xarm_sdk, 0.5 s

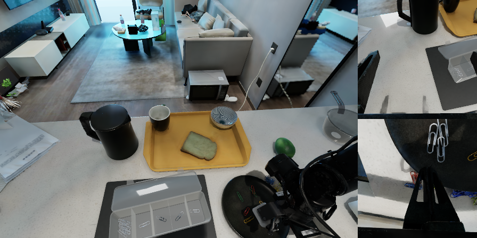R 260 -270 46, -9 -14 -99, 98 14 -11, 0. L 148 322 285, 96 -7 -26, -10 -99 -8, 101. Camera 170 37 573, 68 -1 -74, 0 -100 0
right.set_servo_cartesian([259.7, -270.4, 46.0, -173.7, 7.1, 98.9])
right.set_gripper_position(0)
left.set_servo_cartesian([148.0, 321.9, 284.6, -164.0, -74.0, -21.0])
left.set_gripper_position(850)

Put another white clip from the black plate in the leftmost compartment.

right.set_servo_cartesian([258.8, -268.2, 31.7, -174.8, 4.3, 98.2])
left.set_servo_cartesian([147.9, 321.6, 281.6, -164.1, -74.1, -21.1])
